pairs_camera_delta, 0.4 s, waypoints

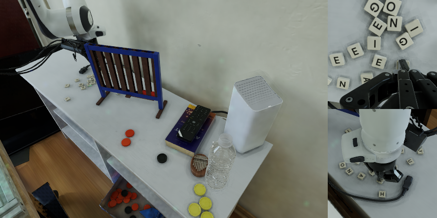R -323 -197 1022, 8 72 69, -85 -32 43, 0. Camera 563, -5 -72 -69

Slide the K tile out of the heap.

position x=-6 y=-6 z=+2 rotation rx=-0.6 ry=-0.9 rz=+1.1 grip=-1
